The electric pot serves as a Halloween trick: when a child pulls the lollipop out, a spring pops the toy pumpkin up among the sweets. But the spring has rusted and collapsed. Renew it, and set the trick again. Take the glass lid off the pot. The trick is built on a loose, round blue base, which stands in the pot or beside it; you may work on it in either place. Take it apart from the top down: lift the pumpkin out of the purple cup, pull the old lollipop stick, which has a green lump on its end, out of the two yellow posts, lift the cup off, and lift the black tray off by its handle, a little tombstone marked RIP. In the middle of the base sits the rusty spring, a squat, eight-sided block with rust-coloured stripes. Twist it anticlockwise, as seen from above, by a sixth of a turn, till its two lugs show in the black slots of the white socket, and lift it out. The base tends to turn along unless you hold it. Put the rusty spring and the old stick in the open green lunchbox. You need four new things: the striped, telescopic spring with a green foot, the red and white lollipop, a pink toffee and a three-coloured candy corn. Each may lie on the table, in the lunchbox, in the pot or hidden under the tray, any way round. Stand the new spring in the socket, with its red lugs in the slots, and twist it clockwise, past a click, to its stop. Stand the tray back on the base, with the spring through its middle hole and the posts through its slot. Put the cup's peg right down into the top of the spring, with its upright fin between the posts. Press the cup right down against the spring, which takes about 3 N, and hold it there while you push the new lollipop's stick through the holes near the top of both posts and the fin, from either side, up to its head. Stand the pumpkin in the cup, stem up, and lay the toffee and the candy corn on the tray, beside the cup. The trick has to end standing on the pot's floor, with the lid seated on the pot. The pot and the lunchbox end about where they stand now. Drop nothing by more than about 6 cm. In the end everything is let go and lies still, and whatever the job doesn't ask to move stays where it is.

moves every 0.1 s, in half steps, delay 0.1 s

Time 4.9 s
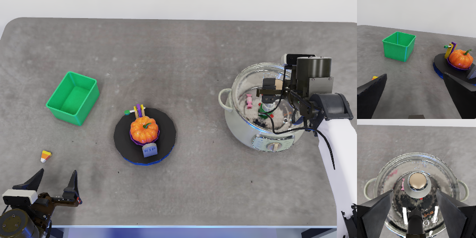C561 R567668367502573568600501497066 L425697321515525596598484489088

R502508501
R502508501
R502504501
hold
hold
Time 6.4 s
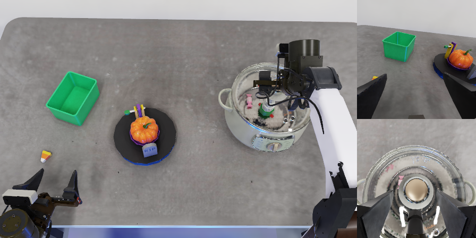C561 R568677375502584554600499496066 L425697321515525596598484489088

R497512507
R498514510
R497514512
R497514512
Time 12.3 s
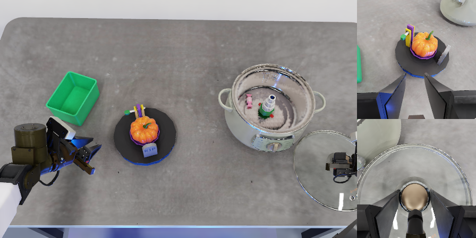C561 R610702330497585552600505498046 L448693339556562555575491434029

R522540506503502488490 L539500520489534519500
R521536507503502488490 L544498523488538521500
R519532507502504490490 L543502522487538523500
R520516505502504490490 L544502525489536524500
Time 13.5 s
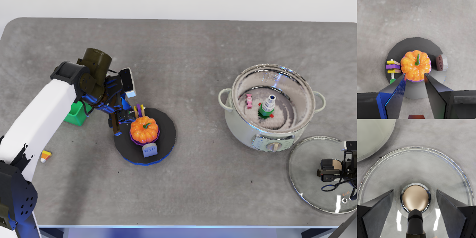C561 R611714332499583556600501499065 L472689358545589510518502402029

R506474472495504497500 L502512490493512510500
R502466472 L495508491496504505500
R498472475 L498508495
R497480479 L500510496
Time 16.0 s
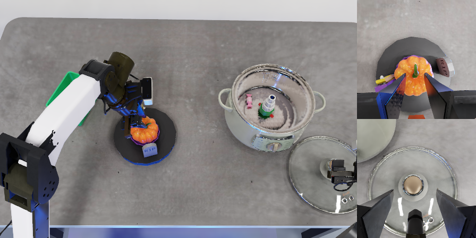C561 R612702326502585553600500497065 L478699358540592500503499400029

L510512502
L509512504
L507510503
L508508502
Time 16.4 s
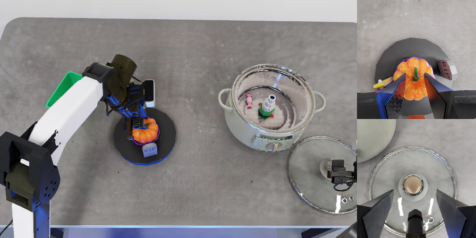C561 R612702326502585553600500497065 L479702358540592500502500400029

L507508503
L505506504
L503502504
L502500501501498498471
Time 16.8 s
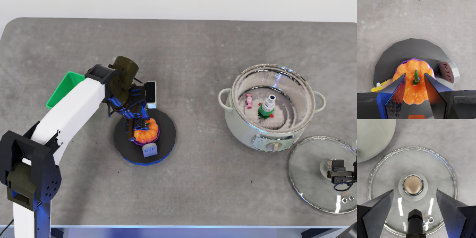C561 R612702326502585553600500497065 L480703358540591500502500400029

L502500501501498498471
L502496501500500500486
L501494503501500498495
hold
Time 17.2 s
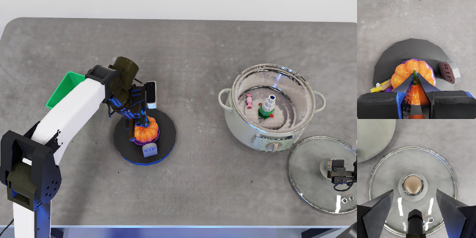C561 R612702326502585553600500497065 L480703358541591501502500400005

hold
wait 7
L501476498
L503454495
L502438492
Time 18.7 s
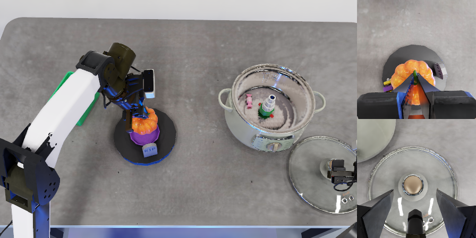C561 R612702326502585553600500497065 L480689357542591502503501400005

L454486448
L446500451
L449500454
L449500454
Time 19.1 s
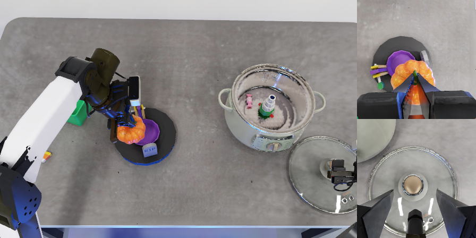C561 R612702326502585553600500497065 L471686347541591500504499400005

L451500453
L455520459
L459540461502502501496
L462546467
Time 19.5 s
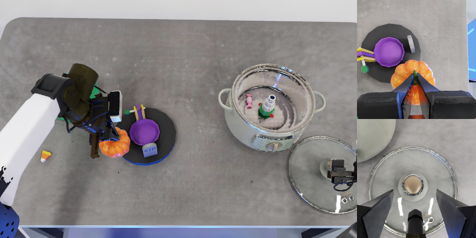C561 R612702326502585553600500497065 L461688338541591500504499400005

L470550475
L477552483
L484544488
L493536497
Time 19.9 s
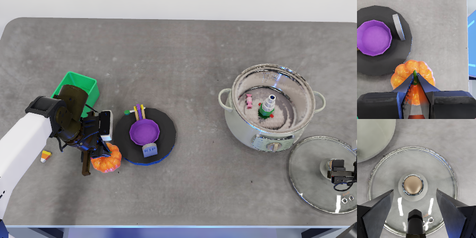C561 R612702326502585553600500497065 L455698332541591500504498400005

L499532502
L501528503
L501518503
L501516503
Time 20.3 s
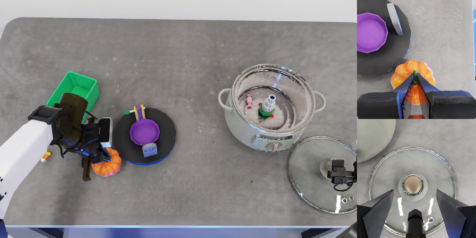C561 R612702326502585553600500497065 L455704332541591501503500400005

L500516500
L500518500
L500516500
L500516500
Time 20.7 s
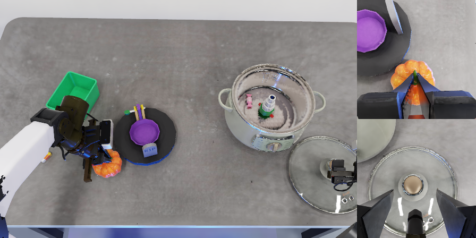C561 R612702326502585553600500497065 L455707332541591501503500400005

L500516500
L500514500
L500508500
L500504500
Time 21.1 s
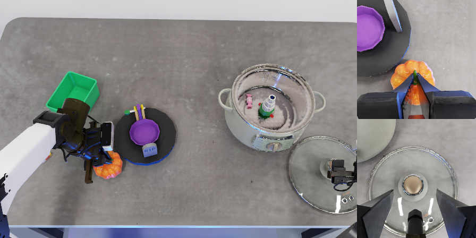C561 R612702326502585553600500497065 L455709332541591502503500400005

L500502500499502502524
L501502498499502502524
L501500498499500502516
hold
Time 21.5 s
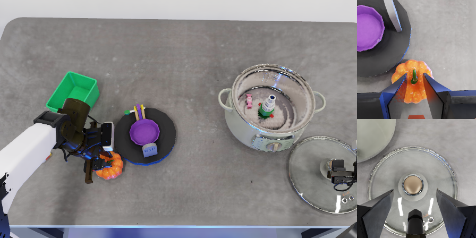C561 R612702326502585553600500497065 L455710332541591501503500400026

hold
hold
hold
hold
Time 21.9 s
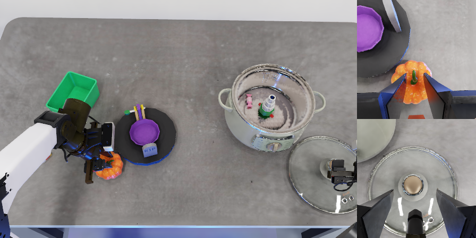C561 R612702326502585553600500497065 L455710332541591501503500400027

hold
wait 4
L489480499
L480458500
L475444502500500500511
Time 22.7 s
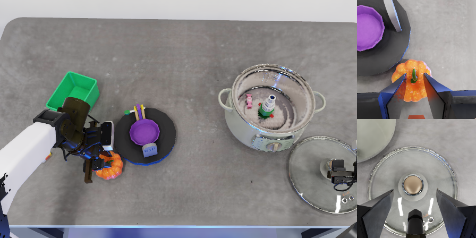C561 R612702326502585553600500497065 L454707332540592501503500400027

L477442502500502500511
L497456525499496497506
L517470548499490497500
L526484554497488496500
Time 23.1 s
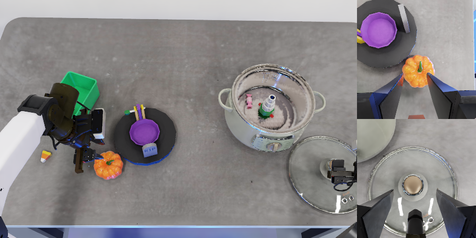C561 R612702326502585553600500497065 L451697337540592503505501400037

L529488556497486496500
L531488561497486496500
L533488562498486499500
L531488561498486499500
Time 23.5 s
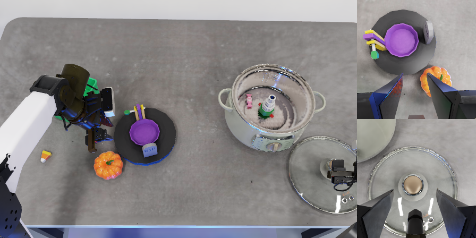C561 R612702326502585553600500497065 L457694349541591506513501401037

L529488560498486499500
L527492557498486499500
L517496534498492499500
L513498528497492501500
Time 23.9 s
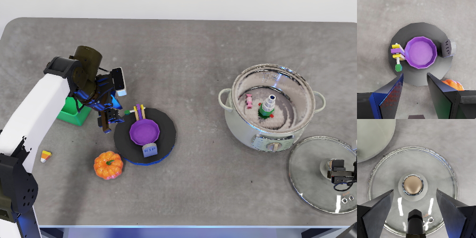C561 R612702326502585553600500497065 L463692360541591510521501402037

L512498530497492501500
L515500529498492499500
L511500523498494499500
L509500519
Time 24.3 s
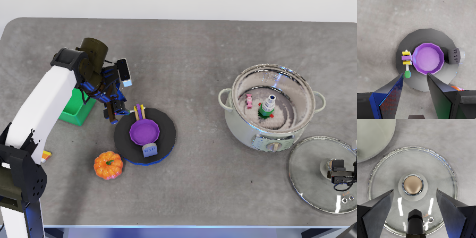C561 R612702326502585553600500497065 L466691365541591511525500403037

L506502516498496499500
L507504514
L507502514498496499500
L507502514
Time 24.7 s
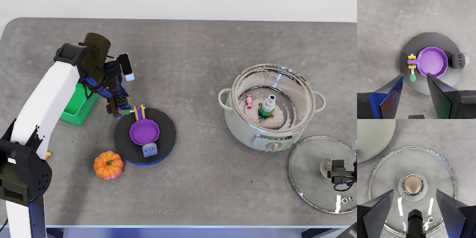C561 R612702326502585553600500497065 L467690369541591512527500404037

L505502513499496502500
L503504508
L501506503
L499506502
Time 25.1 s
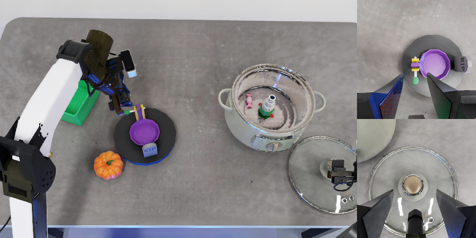C561 R612702326502585553600500497065 L468689370540591512529500404037

L499506502
L499506502
L499506502
L501506503
L501504503
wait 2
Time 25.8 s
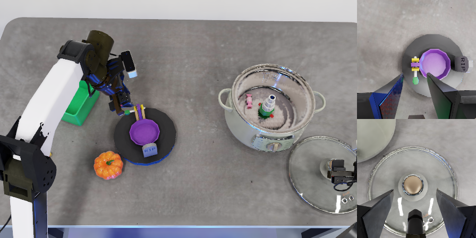C561 R612702326502585553600500497065 L468690370540591512529499404037

hold
L511520505
L518538508
L515534505
L513528506
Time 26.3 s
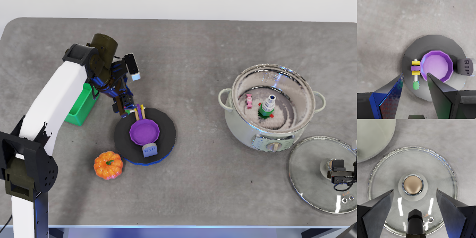C561 R612702326502585553600500497065 L470695371540591512529500404037

L512526508
L513528506
L508518502
L505512503
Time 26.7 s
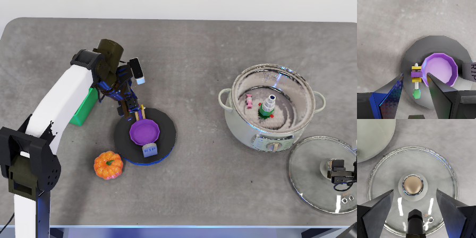C561 R612702326502585553600500497065 L472699372540591512529500404037

L505514503
L506518501
L506518501
L506514501
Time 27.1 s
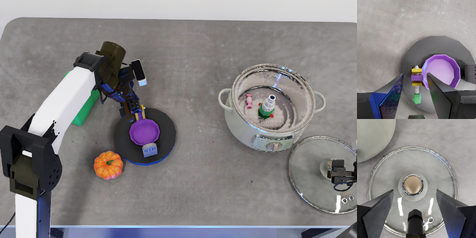C561 R612702326502585553600500497065 L473702372540591512529500404037

L505512503
L504512500
L502508501
hold
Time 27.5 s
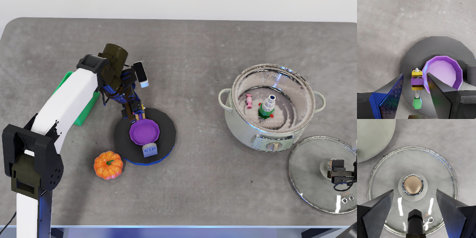C561 R612702326502585553600500497065 L474704373540591512529500404037

L500502500500500500462
L500500500500500500462
L500500500500500500477
L500500500500500500482
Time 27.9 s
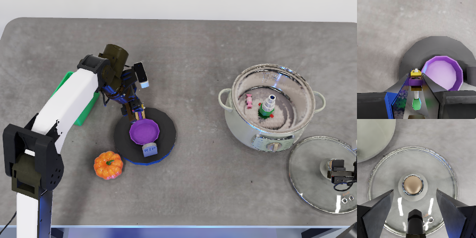C561 R612702326502585553600500497065 L474704373540591512529500404019

L500500500501500498482
L500500500501500498482
hold
hold
hold
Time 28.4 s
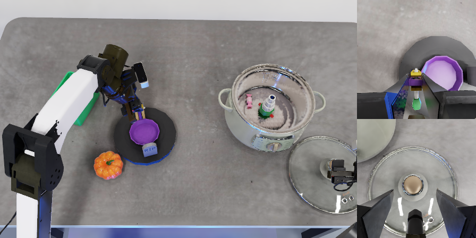C561 R612702326502585553600500497065 L474704372540591512529500404019

hold
hold
hold
L500490504490500498490
L496480509480500495490
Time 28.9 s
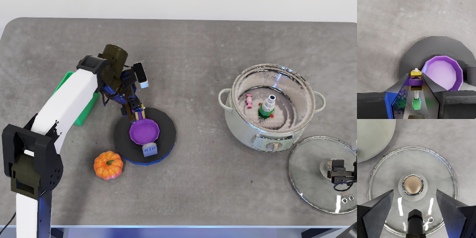C561 R612702326502585553600500497065 L474704373540591512529499404019

L496456500483500494490
L498436486489500495490
L519420469496512494490
L533422462499522493490
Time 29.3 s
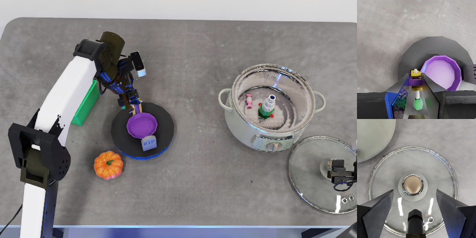C561 R612702326502585553600500497065 L472697375540591507530494405019

L534446461497522492490
L541470446492524494490
L547484436490524498490
L544486443493520497490
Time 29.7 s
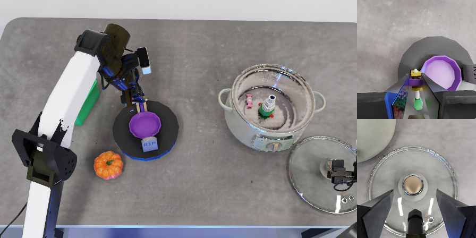C561 R612702326502585553600500497065 L478689369541591501517494402019

L540508452495522496490
L533526462498526495490
L525536479500518496490
L518534486501510494490
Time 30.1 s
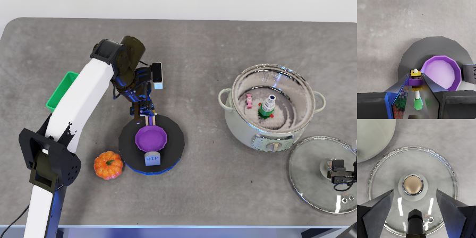C561 R612702326502585553600500497065 L484695362539592493503490401019

R483482517497494501466 L510522493502504492490
R468466536495490502466 L508512497502502492490
R466468535492490503480 L508504497501500494490
R463474531489492504500 L507496494503500495490
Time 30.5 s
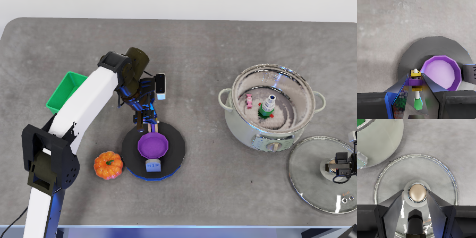C561 R609697331499585553600499502033 L485703361540592492501491400019

R459472536487490505500 L506496492504500495490
R456468541489490506500 L504500491506500496490
R454474542487490505500 L506502492508500497490
R450480545487490505500 L505504494507500499490
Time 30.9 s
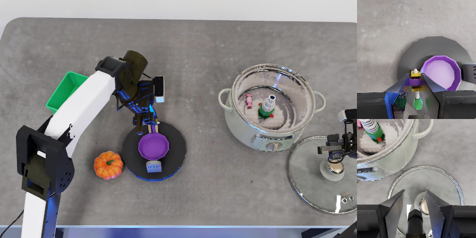C561 R601690339494588547599502510032 L485703360542591496500495400019

R451486543488490503500 L505504494507500499490
R452494546488490503500 L505500494
R450502550488490503500 L504502495
R450506550488490503500 L504502497
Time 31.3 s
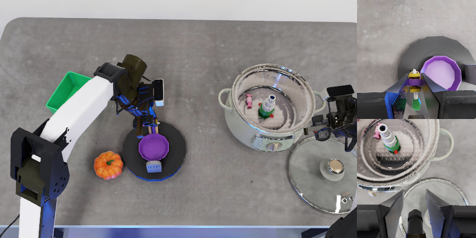C561 R591687349488591541598504519032 L485704360542591500501499400019

R450504550488490501500 L504502497500502500520
R450504550488490501500 L504502497500502500520
R450506550488490501500 L504500495500500500515
R453512549487490500500 L500500496
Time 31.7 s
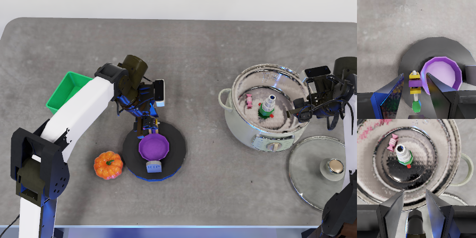C561 R581687360484593534596507527032 L486704360543590500500500400036

R452516551487490500500
R451518548487490500500
R452524546487490500500 L491482500
R453530544487488500500 L485466500
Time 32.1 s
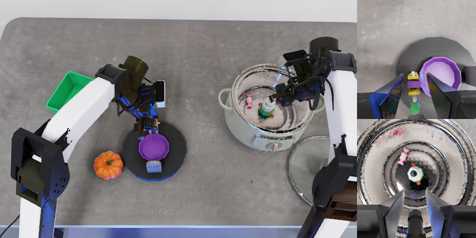C561 R572688371481594527594509534032 L486704359542591500500499400037

R456534543486488498500 L478458501
R456538543486488498500 L475456497
R456542543486488498500 L472458494
R457544540485488500500 L473456492
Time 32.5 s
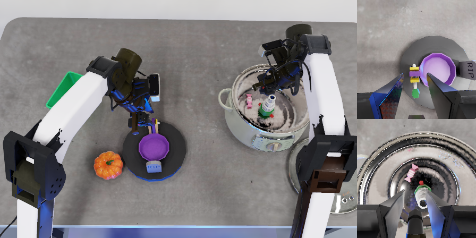C561 R563693381480596520591511541032 L482697360542591501502500400037

R474532519489492499500 L460458481
R490518498491498500500 L448460469
R500506496 L442462464
R501510498 L442464464
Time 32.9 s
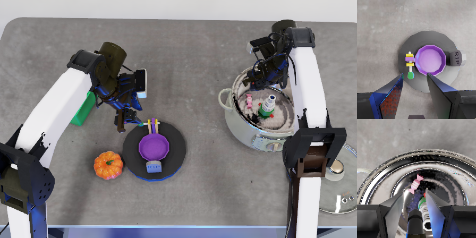C561 R558696385479597515589512543032 L474689356542591501502500400037

R501512498 L441466461
R499512497 L444468463499504502500
R499508497 L463478474
R500504500 L469482477
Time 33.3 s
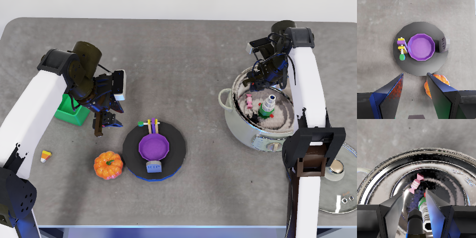C561 R558698385479597513589513543032 L464682350542591501501501400037

L468484479
L470482479
L478486481
L483490483
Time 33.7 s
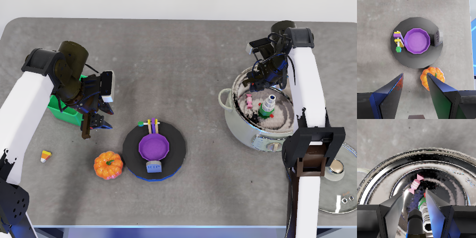C561 R558698385479597513589513543032 L458679347541591501501501400037

L484490486
L485492489
L488492488
L488492488
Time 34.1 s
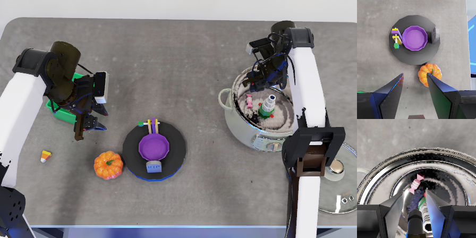C561 R558698385479597513589513543032 L455677346541591501501501400037

L488490488
L492494489
L497496492
L500498496
